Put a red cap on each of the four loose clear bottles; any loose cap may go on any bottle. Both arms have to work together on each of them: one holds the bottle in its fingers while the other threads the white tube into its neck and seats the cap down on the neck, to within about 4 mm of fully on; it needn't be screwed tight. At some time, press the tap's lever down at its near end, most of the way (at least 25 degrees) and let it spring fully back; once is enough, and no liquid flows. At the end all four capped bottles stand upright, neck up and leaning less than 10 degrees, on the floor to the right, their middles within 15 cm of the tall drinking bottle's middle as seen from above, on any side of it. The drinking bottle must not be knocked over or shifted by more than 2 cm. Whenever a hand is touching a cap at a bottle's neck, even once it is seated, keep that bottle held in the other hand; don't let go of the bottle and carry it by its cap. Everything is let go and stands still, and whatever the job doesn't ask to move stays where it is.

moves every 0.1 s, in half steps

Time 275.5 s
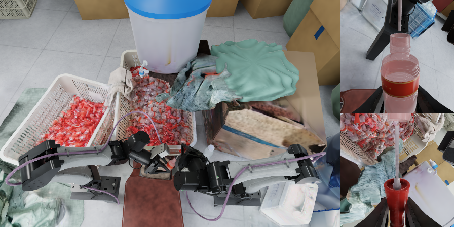C559 R518686323471540587420440501016 L503710303584546471501445417029

hold
R500502500
R500502500
R498504498
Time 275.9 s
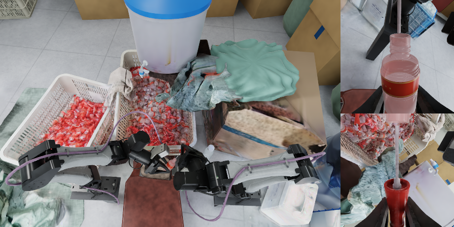C559 R518687323471540587421439502016 L503710303584546471501445417029

R498504498
R496506496
R496506496
R494506494
